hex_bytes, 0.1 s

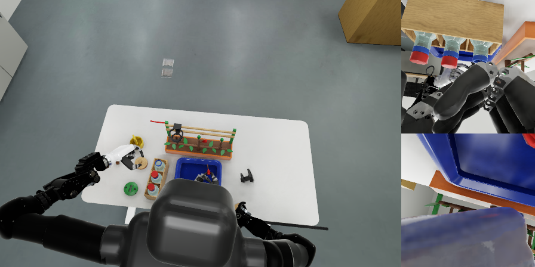R 56 1093 337, 20 41 89, -96 27 9, 14, tips -36 137 188, -37 174 197, -41 131 146, -61 134 136, -82 139 129. L -241 1010 365, 83 53 -15, 10 13 99, 34, tips 52 110 186, 56 179 197, 56 125 144, 76 130 135, 97 134 126. Camera 1180, 1 90 44, 100 -2 0

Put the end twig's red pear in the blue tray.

84084B82381A9938C6FFF80080080080080080080080080080080080080080080080080080080080080096B800800800800800800800800800800800800800800800
